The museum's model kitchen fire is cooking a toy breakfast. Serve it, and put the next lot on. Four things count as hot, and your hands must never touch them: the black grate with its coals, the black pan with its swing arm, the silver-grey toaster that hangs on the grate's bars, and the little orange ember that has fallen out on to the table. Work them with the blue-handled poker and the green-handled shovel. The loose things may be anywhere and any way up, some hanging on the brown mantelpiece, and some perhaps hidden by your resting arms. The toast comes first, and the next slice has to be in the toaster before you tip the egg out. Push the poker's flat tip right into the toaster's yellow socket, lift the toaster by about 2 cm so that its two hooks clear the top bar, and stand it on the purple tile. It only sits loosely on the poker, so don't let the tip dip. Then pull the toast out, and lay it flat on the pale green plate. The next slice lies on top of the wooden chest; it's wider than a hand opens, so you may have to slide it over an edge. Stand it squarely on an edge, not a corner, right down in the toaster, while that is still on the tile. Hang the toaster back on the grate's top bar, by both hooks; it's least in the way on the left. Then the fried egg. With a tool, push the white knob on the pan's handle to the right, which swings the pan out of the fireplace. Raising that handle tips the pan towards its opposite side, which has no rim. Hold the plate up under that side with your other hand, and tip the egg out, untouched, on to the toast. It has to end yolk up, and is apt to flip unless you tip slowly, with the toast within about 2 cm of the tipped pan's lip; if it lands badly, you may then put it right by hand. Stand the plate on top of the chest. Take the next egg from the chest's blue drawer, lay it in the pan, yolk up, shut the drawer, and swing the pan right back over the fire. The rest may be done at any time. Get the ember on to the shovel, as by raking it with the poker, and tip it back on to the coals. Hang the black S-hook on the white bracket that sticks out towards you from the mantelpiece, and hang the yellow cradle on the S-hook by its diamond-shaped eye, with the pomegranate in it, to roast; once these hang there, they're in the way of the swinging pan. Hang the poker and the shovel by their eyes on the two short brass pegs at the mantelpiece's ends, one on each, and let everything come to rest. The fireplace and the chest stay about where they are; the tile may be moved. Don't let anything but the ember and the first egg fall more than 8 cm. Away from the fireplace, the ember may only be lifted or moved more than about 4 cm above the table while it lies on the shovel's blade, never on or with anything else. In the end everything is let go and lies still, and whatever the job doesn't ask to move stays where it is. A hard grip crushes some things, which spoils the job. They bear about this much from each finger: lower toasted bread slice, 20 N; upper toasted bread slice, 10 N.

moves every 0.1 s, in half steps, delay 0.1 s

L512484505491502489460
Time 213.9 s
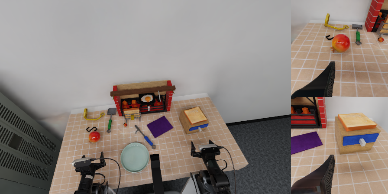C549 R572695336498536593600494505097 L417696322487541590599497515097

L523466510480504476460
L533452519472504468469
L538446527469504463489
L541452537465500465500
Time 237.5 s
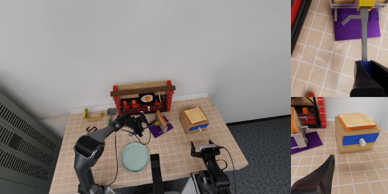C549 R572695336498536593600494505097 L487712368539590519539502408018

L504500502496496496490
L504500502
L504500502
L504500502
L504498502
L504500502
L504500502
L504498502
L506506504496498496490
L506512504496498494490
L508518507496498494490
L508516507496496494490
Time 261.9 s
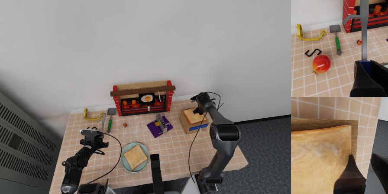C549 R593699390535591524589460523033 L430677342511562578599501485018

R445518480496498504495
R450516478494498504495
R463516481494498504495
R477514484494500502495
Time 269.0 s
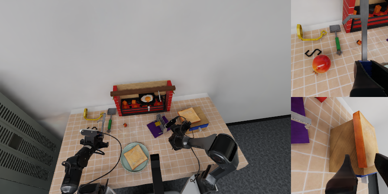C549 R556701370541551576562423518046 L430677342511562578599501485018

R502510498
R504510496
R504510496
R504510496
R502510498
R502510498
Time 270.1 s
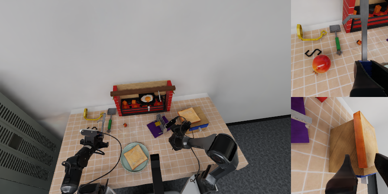C549 R556701370541550576561423518046 L430677342511562578599501485018

R512514527
R512514527
R514514525
R514514527
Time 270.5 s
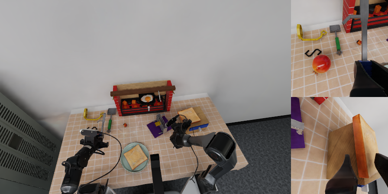C549 R558702374540549577560422518046 L430677342511562578599501485018

R508512521
R504508520
R505508518
R504508520
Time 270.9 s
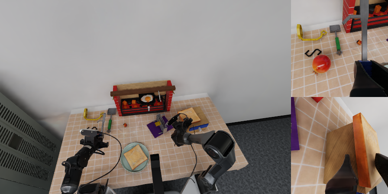C549 R560704377540549577560422519046 L430677342511562578599501485018

R504508520
R504506520
R505506516
R501506512
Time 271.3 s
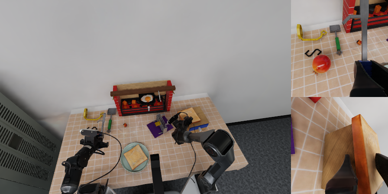C549 R561704380540549577560422519046 L430677342511562578599501485018

R499506508
R498506506
R498504504
R498504504
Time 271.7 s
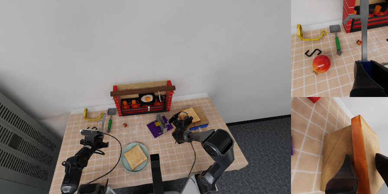C549 R561704380540549577560422519046 L430677342511562578599501485018

R498504504
R498504504
R498504504
R498504504
R500504502
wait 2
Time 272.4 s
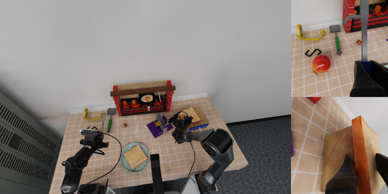C549 R561705381540549577560422519046 L430677342511562578599501485018

hold
R504490500
R506476502
R510466503
R510456503
R512454501
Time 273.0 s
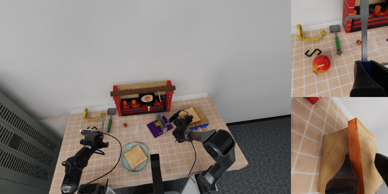C549 R562702381540550577559422520046 L430677342511562578599501485018

R512454501
R512456499
R512456501
R512456501
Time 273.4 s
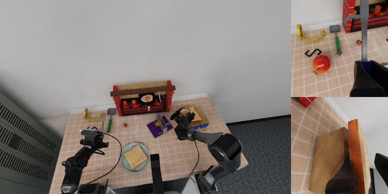C549 R563696382540549577559422520046 L430677342511562578599501485018

R512456501
R508468499
R504480498
R500488496
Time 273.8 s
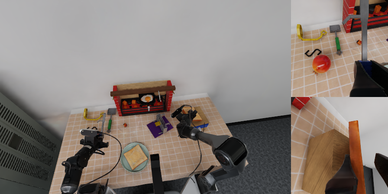C549 R565691383540549577559422520046 L430677342511562578599501485018

R500492498
R500492498
R500490498
R500490498
R500490498
R500490498
R500492498
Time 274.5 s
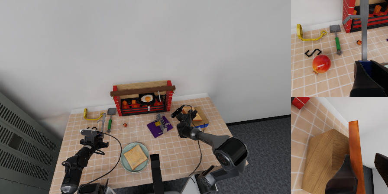C549 R565691382540550577559422520046 L430677342511562578599501485018

R500494498
hold
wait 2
R500498500502498502495
R500498500500498500495
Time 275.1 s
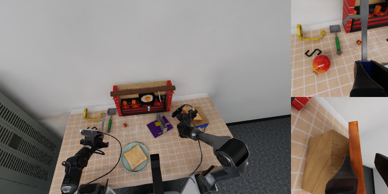C549 R565690382540549577560422519045 L430677342511562578599501485018

R500500500500500500495
R500500498500500500495
R500500498500500500495
R500500498500500500495
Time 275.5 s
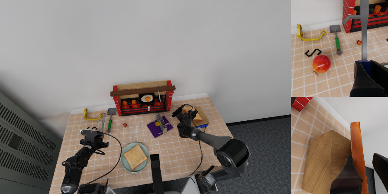C549 R565690382539550578560422519038 L430677342511562578599501485018

R500502498500500500495
R500502498500500500495
R500502498500500500495
R500502498500500500495
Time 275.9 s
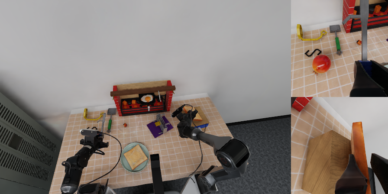C549 R565689382539549578560423519031 L430677342511562578599501485018

R500502498500500500495
R500502498500500500495
R500502498500500498495
R500500500500500498495
